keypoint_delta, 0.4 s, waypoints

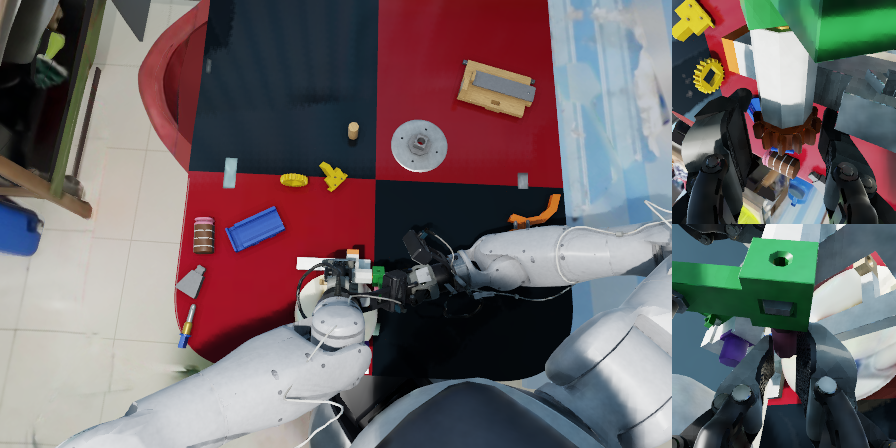R 85 872 54, -96 11 -26, -12 70 70, 13. L 0 840 90, 1 86 50, -3 50 -86, 41. Camera 994, 0 97 22, 100 0 0

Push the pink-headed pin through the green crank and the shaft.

R500498503499508509502490489 L500500500501480535499521465
